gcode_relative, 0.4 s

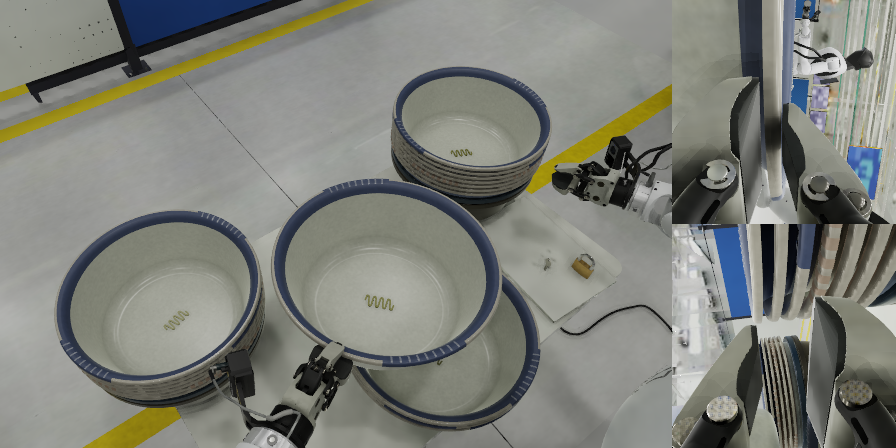R 529 -396 232, 92 35 -14, -13 -5 -99, 20. L 409 252 360, 47 -87 -13, 6 -11 99, 8. Camera 145 430 1043, 51 -35 -78, -56 -83 0

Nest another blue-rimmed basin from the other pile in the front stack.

T1 G91 G1 X32.0 Y-4.9 Z10.8 A-0.1 B0.2 C-11.1 S19.4
T2 G91 G1 X-19.2 Y-58.0 Z-41.8 A-0.2 B0.1 C-13.6 S0.0
